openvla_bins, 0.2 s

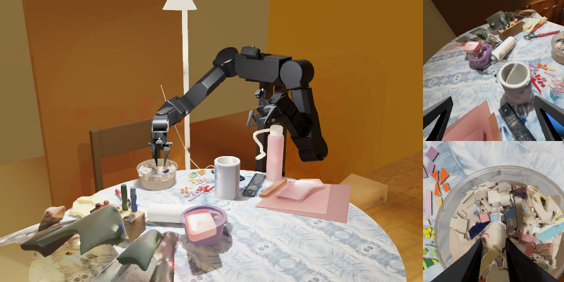R -219 98 1838, 1 100 6, -100 1 -5, 29. L 187 -68 1726, -62 60 -51, -61 5 79, 99. Camera 811, 0 -94 -34

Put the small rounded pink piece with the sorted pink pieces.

130 132 129 128 127 128 72 128 128 128 128 128 128 253
